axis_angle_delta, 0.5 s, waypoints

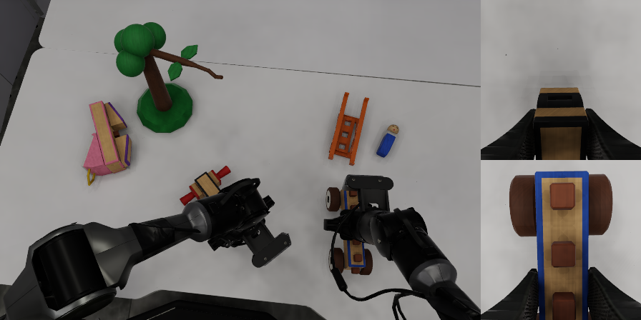R 292 -222 100, 25 5 -97, 11 -99 -2, 31. L 250 -3 67, -1 2 -100, -72 69 2, 31. Camera 108 -23 870, 34 5 -94, 15 -99 0

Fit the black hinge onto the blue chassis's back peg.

right position: 0.2 0.0 0.3; rotation: 0.23 -0.95 0.21 0.5; gripper: 2.0
left position: -0.4 -0.8 1.7; rotation: -0.66 0.13 0.74 4.5; gripper: 1.9
